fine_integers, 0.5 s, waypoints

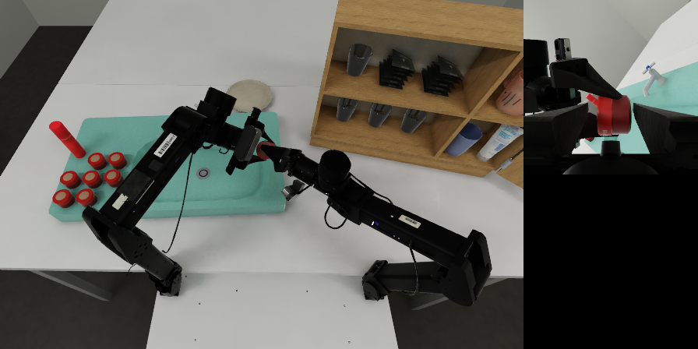R 273 16 243, 57 82 1, 55 -37 -75, 56. L 273 24 236, 17 -75 -64, 62 -42 66, 47. Camera -193 29 837, 54 1 -84, 1 -100 0
27300,1558,24307,-16554,-914,-10374,5565,27281,2433,23625,21095,8419,-1615,4686

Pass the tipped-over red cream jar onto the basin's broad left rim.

26034,-4303,22476,-15442,1593,-9576,8172,26080,9341,25091,19228,11127,-1192,3434
